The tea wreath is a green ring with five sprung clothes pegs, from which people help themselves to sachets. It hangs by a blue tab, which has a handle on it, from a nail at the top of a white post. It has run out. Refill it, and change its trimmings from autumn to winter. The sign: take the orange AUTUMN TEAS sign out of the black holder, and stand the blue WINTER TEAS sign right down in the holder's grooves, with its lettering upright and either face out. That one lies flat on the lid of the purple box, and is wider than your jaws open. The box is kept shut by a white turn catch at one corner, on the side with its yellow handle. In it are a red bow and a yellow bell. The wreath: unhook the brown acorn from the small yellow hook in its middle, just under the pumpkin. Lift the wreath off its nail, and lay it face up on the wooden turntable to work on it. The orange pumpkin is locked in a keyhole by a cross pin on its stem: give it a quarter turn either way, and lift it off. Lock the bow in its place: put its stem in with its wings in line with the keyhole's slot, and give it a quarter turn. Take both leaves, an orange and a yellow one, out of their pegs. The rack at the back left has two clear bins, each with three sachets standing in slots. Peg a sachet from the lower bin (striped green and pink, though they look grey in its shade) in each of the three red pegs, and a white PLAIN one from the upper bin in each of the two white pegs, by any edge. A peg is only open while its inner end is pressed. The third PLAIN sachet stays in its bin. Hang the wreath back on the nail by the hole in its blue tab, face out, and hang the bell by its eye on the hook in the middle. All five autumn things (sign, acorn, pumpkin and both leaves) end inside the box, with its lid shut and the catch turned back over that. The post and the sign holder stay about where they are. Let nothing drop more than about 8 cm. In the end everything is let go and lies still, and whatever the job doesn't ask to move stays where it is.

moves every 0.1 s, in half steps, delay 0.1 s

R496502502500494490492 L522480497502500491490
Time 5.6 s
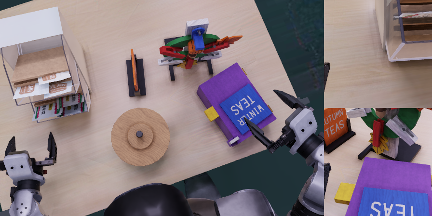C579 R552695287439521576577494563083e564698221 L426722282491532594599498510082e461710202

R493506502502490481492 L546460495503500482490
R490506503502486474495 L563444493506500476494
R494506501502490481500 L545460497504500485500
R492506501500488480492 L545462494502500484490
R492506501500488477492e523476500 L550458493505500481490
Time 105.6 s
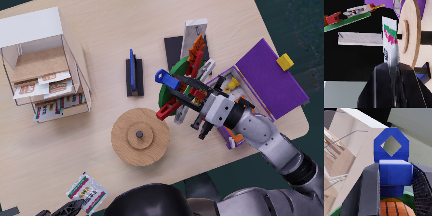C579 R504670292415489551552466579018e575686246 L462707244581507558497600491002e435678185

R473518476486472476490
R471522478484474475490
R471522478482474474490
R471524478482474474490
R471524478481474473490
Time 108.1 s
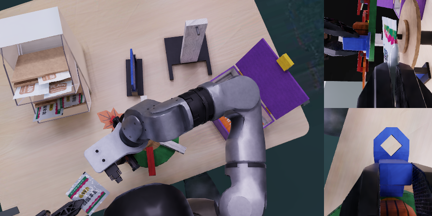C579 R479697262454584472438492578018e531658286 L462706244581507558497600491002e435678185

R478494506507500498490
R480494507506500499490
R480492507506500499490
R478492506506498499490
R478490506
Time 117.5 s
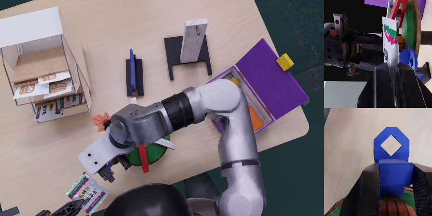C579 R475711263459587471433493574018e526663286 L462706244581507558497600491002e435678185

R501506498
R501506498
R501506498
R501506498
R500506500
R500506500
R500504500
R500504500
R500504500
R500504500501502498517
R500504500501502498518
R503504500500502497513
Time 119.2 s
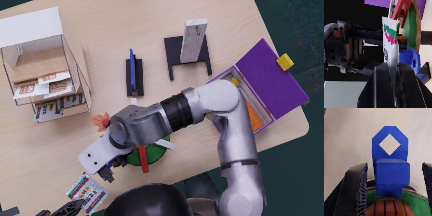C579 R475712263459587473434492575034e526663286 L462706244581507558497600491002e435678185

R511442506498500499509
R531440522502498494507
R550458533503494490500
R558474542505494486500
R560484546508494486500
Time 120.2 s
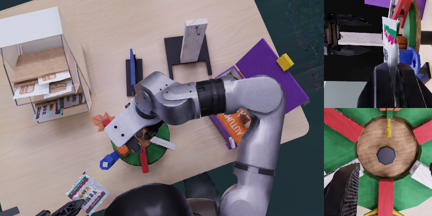C579 R492700279470593480431494572044e541651285 L462706244581507558497600491002e435678185

R563508549515502494500
R549510535512500494500e537510491
R541512529509500495506e532512492
R535508527510500497506
R534504528511502499500
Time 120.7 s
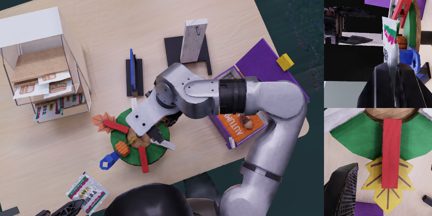C579 R503702287473596488432489572048e549651283 L462706244581507558497600491002e435678185

R530506520507502498500
R523508516505500496500
R520506513
R519506512504502498500
R517504511
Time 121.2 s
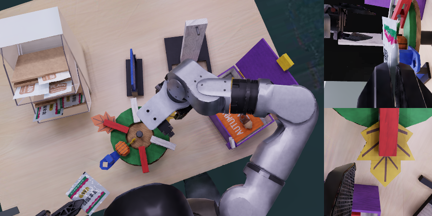C579 R507703291473596494432485572049e554651281 L462706244581507558497600491002e435678185

R515504509
R512504507501502498500
R514506508
R512504507502502497500
R509504505
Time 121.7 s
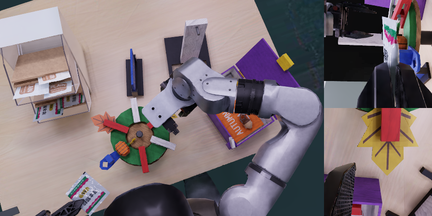C579 R510703293474596496432484572049e555651280 L462706244581507558497600491002e435678185

R506502502
R504500501
hold
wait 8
R506508502
R512518504
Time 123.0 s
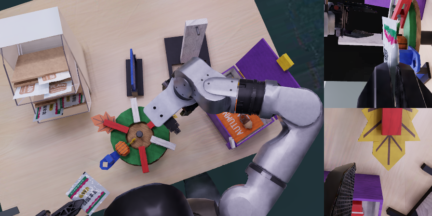C579 R511704293474597497433484572049e556651280 L462706244581507558497600491002e435678185

R510516503
R504510501
R497518500499500502496
R494534501
R491544498499500502494
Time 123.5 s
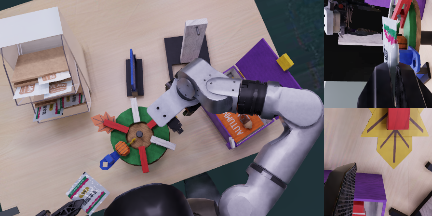C579 R512707294475597497433485572047e557653279 L462706244581507558497600491002e435678185

R490546497
R493530500
R497514500
R499504502500502500468
R498504499500500500468
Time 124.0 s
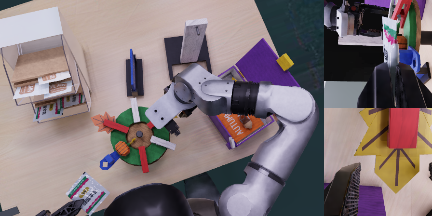C579 R511713293474596497433484572037e555656281 L462706244581507558497600491002e435678185

R500504497500500500480
R500502497500500500484
R500502497500500500484
R498502499500500500484
R510502507
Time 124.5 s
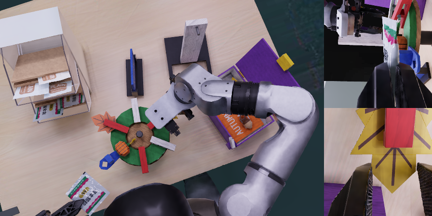C579 R511713293474596497433484572027e555656281 L462706244581507558497600491002e435678185

R521502516
R529504522
R532504527
R535502527
R538502527
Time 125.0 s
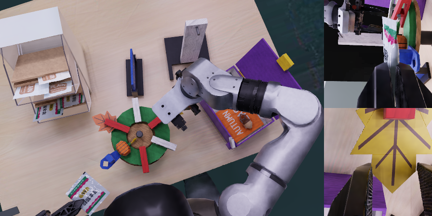C579 R515713297473596497432484572027e558655279 L462706244581507558497600491002e435678185

R548502519
R554502509497500500490
R568504500492502497490
R575506497488504493490
R579508495486506492490
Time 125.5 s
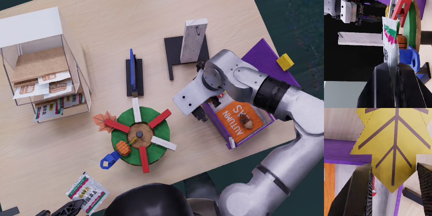C579 R527713300475597497434485574027e564654275 L462706244581507558497600491002e435678185

R580508494488506496490
R582506492491506498490
R579504493493504500490
R572518492496504502490
R563532493
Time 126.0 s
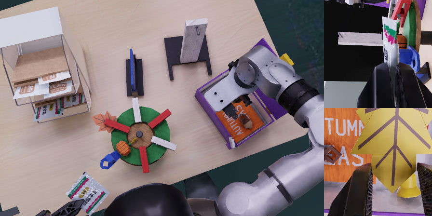C579 R544714300478597492438492578027e569653269 L462706244581507558497600491002e435678185

R542528495
R520532497
R507536498
R505542496e501526506
R504536495e502524504
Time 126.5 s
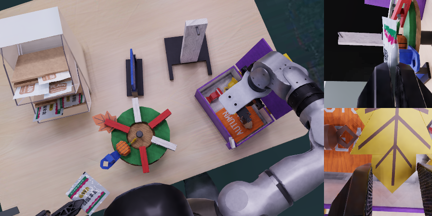C579 R551721299477597491438492578027e570655268 L462706244581507558497600491002e435678185

R499522504
R494512511
R500516503
R501516498
R502516497
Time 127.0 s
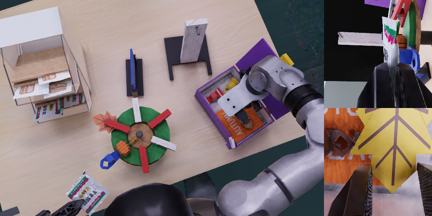C579 R551726299477597492438492578027e570659269 L462706244581507558497600491002e435678185

R502518494
R502518494
R504514495
R504508495
R504506495
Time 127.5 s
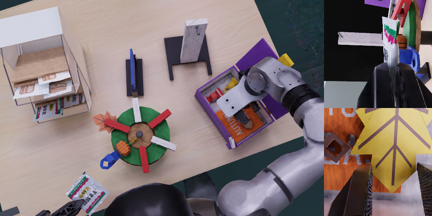C579 R551729300477597492438491578027e569660270 L462706244581507558497600491002e435678185

R502504494
R502504494
R502504494
R502504494
R502504494
R502504494
R502502497
hold
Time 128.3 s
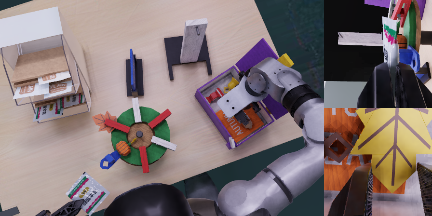C579 R551729299477597492438492578027e569660270 L462706244581507558497600491002e435678185

hold
R501502498500500500514
R501502498500500500512
R501500498500500500509
hold
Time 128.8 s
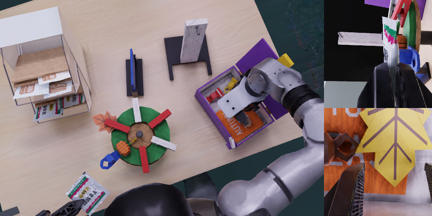C579 R551729299477597492438492578037e570660270 L462706244581507558497600491002e435678185

hold
hold
R500464500
R500430500
R481410495498502503500
R457414487494502508500
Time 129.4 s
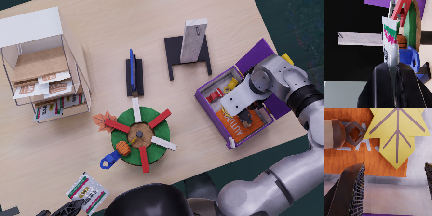C579 R552722299478597492438493578037e571657268 L462706244581507558497600491002e435678185

R434438477490502513500
R424454474488502516500
R419464471488504516500
R418464472488504516506
R415466470486504515506
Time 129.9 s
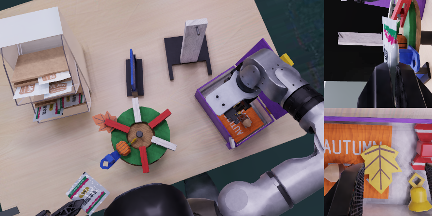C579 R540711294470594486440493580039e571653267 L462706244581507558497600491002e435678185

R415466470486502515500
R418466469487502513500
R419466471490502513500
R419468471491502511500
R419472468496500505500e473514532
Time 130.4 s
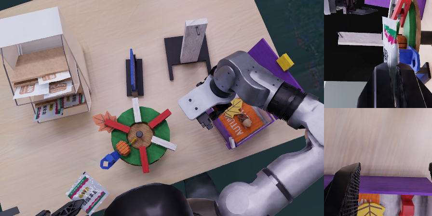C579 R523705288462590477442496581043e567653271 L462706244581507558497600491002e435678185

R420476466e462514539
R420476469506498499500
R426480471510498493506
R424484467514496488506
R429490468515496484500
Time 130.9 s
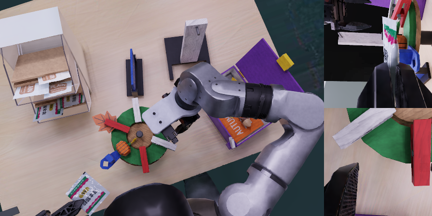C579 R506701281464591478439495579047e556655279 L462706244581507558497600491002e435678185

R433492469519496482500
R438494472519498482500
R446494478516498482500
R457494487514502485500
R466500492513502490500
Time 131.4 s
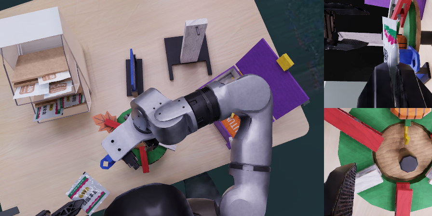C579 R492699273477596486433495574048e534653286 L462706244581507558497600491002e435678185

R470504492510502493500
R475504493509500495500
R478502496508500496500
R481500498507500498500
R483500499506498499500
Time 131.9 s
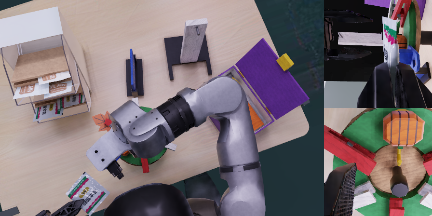C579 R486701270484598491432495574048e523652284 L462706244581507558497600491002e435678185

R483498499506498499500
R483498499507498500500e480480490
R481498498507498500500e479478489
R486500495
R491500495
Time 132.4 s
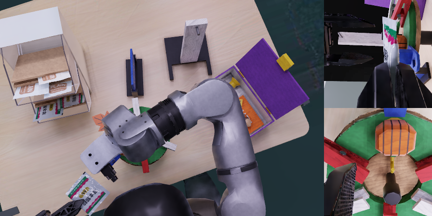C579 R484701270485599494432494573048e520650283 L462706244581507558497600491002e435678185

R493496500
R494494501
R494494501
R494494501
R494494501
R494494501
R494494501
R494496501
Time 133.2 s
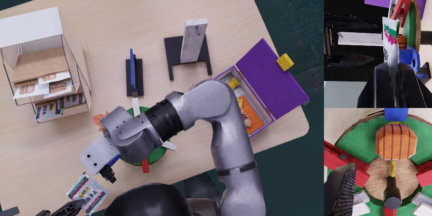C579 R483701269486599494432494573048e519650283 L462706244581507558497600491002e435678185

R496498499
hold
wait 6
R497522500501502498500
R494540498
R496540499
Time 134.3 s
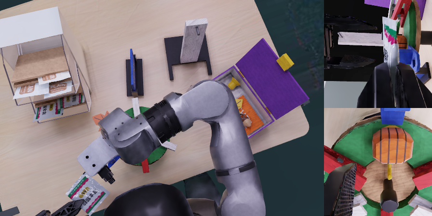C579 R482703269485599495431493572048e518651283 L462706244581507558497600491002e435678185

R499534504501504498496
R499532504
R500534500
R500522503e500502500
R500512503e500492500
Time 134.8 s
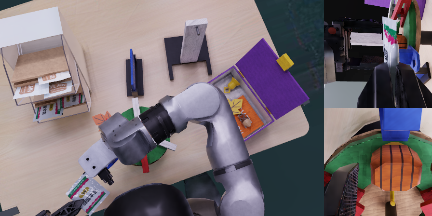C579 R481710269485599496433493574045e516656283 L462706244581507558497600491002e435678185

R504506498498500499470
R504504498497500500470
R503502500500500500482
R503502500500500500485
R503502500500500500485
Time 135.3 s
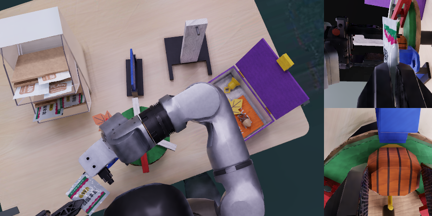C579 R481710269485599496433493574031e516655283 L462706244581507558497600491002e435678185

R503502500500498500485
R503502500498482499490
R503502500498468499490
R502502501500456500490
R503504500500452500490
